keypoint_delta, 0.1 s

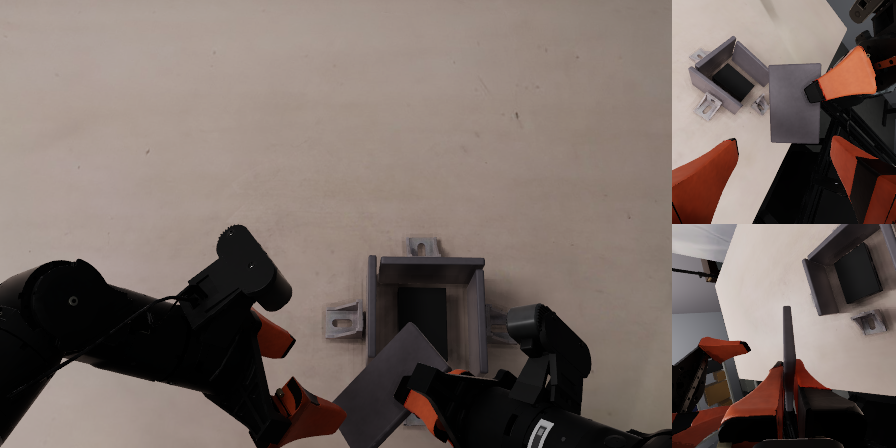R 68 698 123, -63 67 39, 62 74 -26, 9. L -29 684 134, 71 70 -7, 44 -52 -73, 91. Camera 899, 0 93 37, 100 0 0

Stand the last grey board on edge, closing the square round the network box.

R505497507515519493503504491 L484498498501503502492504508
